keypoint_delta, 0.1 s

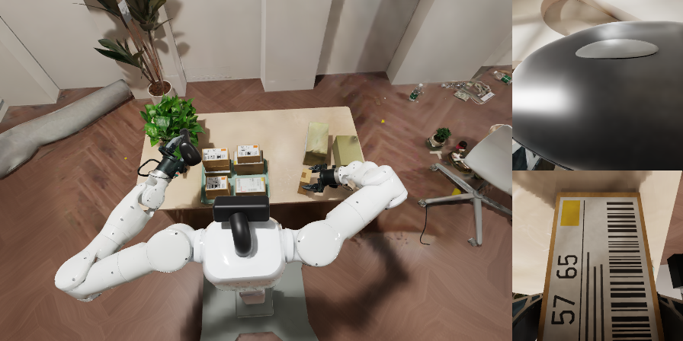R 212 1158 607, -79 57 22, -27 -1 -96, 72. L -296 889 634, 44 -3 90, 41 89 -17, 50. Camera 1256, -1 87 49, 100 2 0

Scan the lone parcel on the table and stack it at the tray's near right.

R492482499492501465507494546 L500500500481459508518541492
